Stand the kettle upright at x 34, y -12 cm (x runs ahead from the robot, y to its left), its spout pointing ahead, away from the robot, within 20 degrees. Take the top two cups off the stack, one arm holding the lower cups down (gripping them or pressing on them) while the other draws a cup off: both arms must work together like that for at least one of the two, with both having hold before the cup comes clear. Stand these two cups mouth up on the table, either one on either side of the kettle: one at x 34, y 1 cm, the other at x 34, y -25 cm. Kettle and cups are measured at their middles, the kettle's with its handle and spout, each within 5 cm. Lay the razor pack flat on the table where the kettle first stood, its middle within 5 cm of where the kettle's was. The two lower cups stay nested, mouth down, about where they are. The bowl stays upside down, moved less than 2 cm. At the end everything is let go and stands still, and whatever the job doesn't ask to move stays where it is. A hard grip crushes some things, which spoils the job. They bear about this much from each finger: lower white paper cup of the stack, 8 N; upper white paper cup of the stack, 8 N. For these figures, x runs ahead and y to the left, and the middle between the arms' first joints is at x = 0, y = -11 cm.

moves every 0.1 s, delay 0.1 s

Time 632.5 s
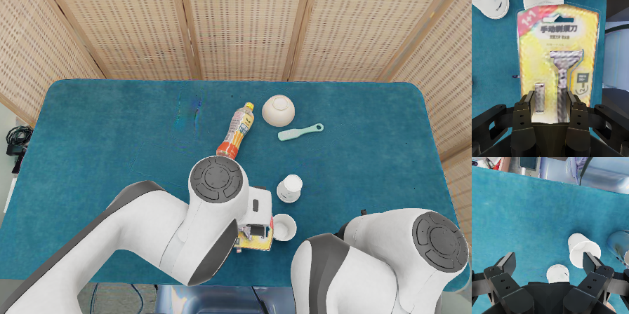C567 R556673270495599510401496486085e522572157 L494674281500600501493501400038e438556192

R532489491500504499500 L540506492
R533489491500504499500 L542506491
R534489491500505499500e477507510 L542506492
R538489491500505500500e478504516 L546505491
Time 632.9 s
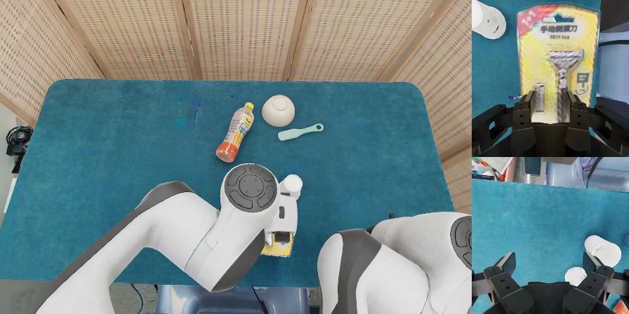C567 R567673268497600509400497495085e518572161 L506674278501600500494500400038e440555196

R530489493500503500500 L538505494
R532488494499504500500 L540506494
R533488496499504500500 L541506494
R537487497498505501500 L546506492
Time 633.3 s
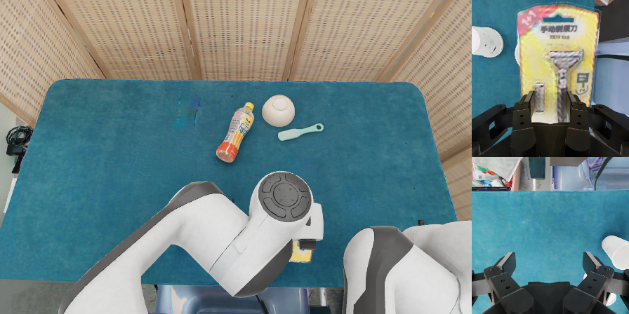C567 R579672265499600509400499504085e515571166 L517674275501600500494500400038e442556201

R528489499498503502500 L538506494
R531490500498504502500 L541506493
R533491501498504502500 L542506493
R539491500498506502500 L547505492
